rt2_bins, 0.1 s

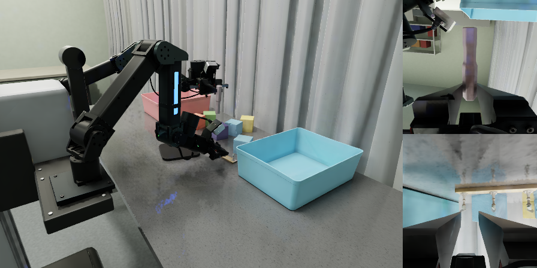R 466 -186 43, 87 -17 -46, 19 98 0, 23. L 512 -86 245, -16 -99 1, 98 -16 -6, 22. Camera -80 -836 470, 52 76 -39, 82 -57 -1

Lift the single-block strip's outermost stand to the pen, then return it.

0 131 126 126 128 128 128 184 128 128 128 128 128 128 255
